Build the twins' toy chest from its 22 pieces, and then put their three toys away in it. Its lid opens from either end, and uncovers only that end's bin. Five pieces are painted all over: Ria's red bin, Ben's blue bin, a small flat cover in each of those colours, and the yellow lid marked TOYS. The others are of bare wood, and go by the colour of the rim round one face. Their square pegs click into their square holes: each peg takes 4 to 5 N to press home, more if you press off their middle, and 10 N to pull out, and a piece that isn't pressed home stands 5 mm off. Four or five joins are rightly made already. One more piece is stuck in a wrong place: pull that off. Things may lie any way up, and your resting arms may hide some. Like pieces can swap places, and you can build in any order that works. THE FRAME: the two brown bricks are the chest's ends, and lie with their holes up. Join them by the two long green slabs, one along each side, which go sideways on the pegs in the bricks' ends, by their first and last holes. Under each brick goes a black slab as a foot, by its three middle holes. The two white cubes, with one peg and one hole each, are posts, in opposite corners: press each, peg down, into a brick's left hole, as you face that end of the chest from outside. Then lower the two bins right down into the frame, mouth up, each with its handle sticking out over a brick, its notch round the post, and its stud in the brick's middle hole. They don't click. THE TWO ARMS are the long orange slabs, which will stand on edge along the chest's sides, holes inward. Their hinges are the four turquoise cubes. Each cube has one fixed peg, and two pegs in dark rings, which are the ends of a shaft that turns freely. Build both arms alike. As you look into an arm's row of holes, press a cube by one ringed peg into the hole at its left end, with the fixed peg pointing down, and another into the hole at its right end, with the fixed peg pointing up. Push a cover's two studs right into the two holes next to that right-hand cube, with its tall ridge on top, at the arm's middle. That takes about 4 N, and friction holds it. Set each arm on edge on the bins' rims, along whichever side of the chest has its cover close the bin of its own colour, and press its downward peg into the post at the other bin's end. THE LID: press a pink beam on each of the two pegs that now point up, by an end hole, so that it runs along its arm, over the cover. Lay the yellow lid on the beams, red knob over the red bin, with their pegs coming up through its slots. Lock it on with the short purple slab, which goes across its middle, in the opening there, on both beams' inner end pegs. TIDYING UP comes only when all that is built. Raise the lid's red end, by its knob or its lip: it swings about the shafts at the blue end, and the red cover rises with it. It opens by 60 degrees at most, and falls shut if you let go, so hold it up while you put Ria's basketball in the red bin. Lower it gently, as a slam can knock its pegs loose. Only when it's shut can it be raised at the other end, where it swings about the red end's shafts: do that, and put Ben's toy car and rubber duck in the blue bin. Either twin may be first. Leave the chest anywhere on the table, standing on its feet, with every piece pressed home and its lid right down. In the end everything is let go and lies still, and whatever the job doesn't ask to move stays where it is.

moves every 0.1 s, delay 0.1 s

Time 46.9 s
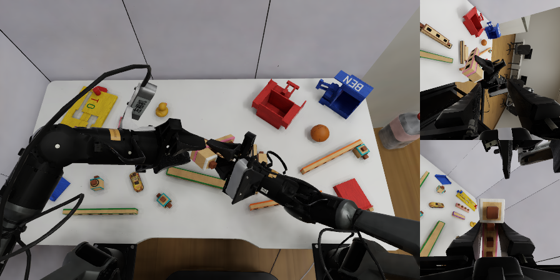C567 R493641310416506553527419552031 L489619297580557515555418516054

R511472497511501507490 L505502492492498493500
R510476497509501506490 L503500497494497494500
R508479496508501505490 L502500499496496495500
R507481497508501505490 L501500501496496495500
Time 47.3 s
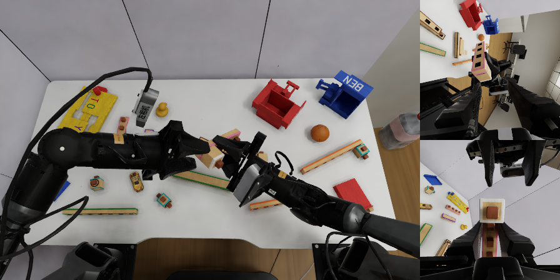C567 R496634309416496555532416543031 L492620296584552512549416524054

R507482498507501505490 L501500501497496496500
R507483498506501505490 L501500501497496496500
R507483498506501504490 L500500501497496496500
R507484498506501504490 L500500501497497496500
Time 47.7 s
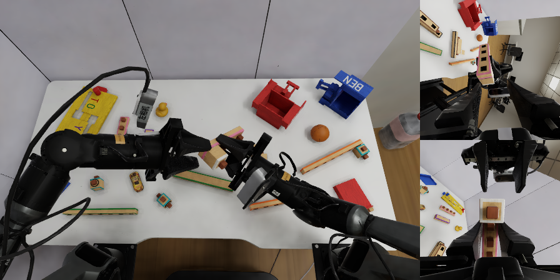C567 R498631309417490555535414537031 L492620297586549514544415528054

R505486498505500504490 L500500500498497497500
R504489498503500504490 L499500499499498498500
R502490498502500503490 L498500499
R502491499 L498500498
